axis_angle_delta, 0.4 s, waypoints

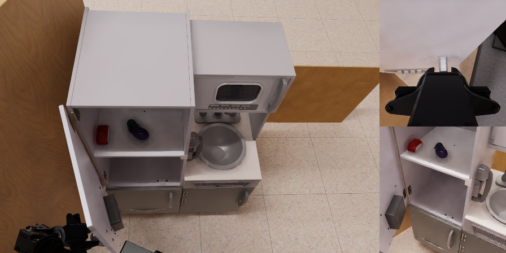R 142 158 95, 17 -46 -87, -95 -30 -3, 25. Camera 1 0 813, 50 -9 -86, -5 -100 7

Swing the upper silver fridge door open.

position: -0.4 1.1 1.1; rotation: -0.71 0.45 0.54 0.5; gripper: 5.6
